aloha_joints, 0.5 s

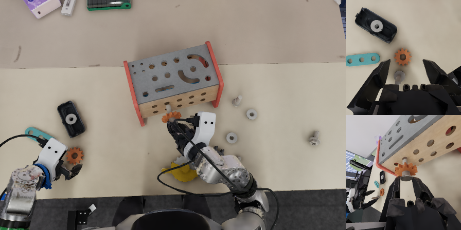R joints -24 -26 14 -45 111 34 -78, 268 -20 135, 71 47 -53, 6 -78 -62, 25. L joints 26 71 27 -27 -43 52 -38, 194 274 52, 42 -28 -86, -53 -85 2, 71. Camera 103 -6 847, 26 -1 -97, -2 -100 1
[0.458, 1.245, 0.474, -0.471, -0.757, 0.916, -0.661, 0.88, -0.423, -0.455, 0.249, -0.781, 1.943, 0.596, -1.353, 0.30]

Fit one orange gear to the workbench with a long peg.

[0.469, 1.242, 0.481, -0.469, -0.744, 0.920, -0.644, 0.89, -0.423, -0.456, 0.257, -0.780, 1.938, 0.594, -1.351, 0.00]
